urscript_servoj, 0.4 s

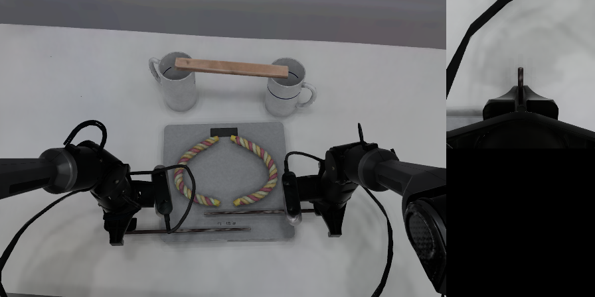R joints 14 118 -55 3 34 -81, 295 -190 43, 1 0 -100, -99 -12 -1, 6. L joints -30 106 -45 3 33 53, 240 177 70, 1 1 -100, 99 10 1, 37. Camera 1 -24 869, 44 4 -90, 9 -100 0
servoj([0.2509, 2.0614, -0.9551, 0.0542, 0.5907, -1.4074]) # right
rq_move(240) # right
servoj([-0.5232, 1.8518, -0.7847, 0.0509, 0.5817, 0.9165]) # left
rq_move(158) # left

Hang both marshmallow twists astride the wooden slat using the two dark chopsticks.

rq_move(255) # right
servoj([-0.5413, 1.8677, -0.7372, 0.0394, 0.5380, 0.9043]) # left
rq_move(159) # left
